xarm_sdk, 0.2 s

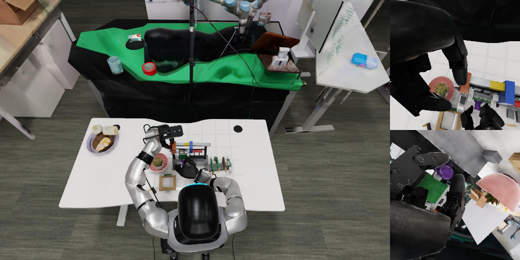R 354 47 71, 73 18 -66, 8 94 34, 25, tips -8 71 127, 0 105 125, -44 50 62. L 371 96 276, -38 -34 -86, -90 35 26, 30, tips -15 -68 126, -14 -108 125, -52 -47 58. Camera -146 11 1138, 57 -3 -82, -7 -100 -1
right.set_servo_cartesian([354.0, 46.9, 71.0, 152.7, 41.8, 155.8])
right.set_gripper_position(205)
right.move_thumb(-8.5, 70.7, 127.3)
right.move_index(0.4, 105.0, 125.3)
right.move_middle(-43.7, 50.4, 62.0)
left.set_servo_cartesian([371.0, 96.1, 276.0, 163.0, -25.9, -103.5])
left.set_gripper_position(257)
left.move_thumb(-15.0, -67.5, 126.2)
left.move_index(-14.5, -107.7, 125.2)
left.move_middle(-51.6, -47.3, 58.4)

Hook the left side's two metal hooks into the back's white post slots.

right.set_servo_cartesian([331.6, 46.6, 71.5, 152.3, 41.5, 156.2])
right.set_gripper_position(266)
right.move_thumb(-8.4, 71.2, 127.2)
right.move_index(0.6, 104.4, 125.2)
left.set_servo_cartesian([370.9, 96.2, 275.8, 162.9, -25.9, -103.4])
left.set_gripper_position(290)
left.move_thumb(-14.9, -67.8, 126.1)
